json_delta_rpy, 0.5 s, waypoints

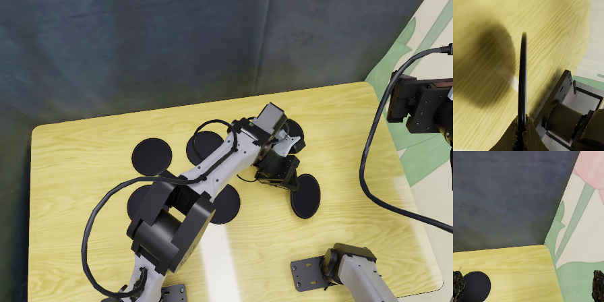R 260 -315 438, 84 -23 -48, -20 -97 12, 93. L 204 -176 85, -50 -60 -63, -34 -53 78, 3. Camera 67 22 824, 33 -6 -94, -18 -98 0

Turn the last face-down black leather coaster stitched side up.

{"right": {"position": {"x": 0.2, "y": -0.2, "z": -0.1}}, "left": {"position": {"x": 7.6, "y": -6.7, "z": -29.8}, "rotation": {"roll": -0.1, "pitch": -2.9, "yaw": 1.6}, "grip": 0.42}}
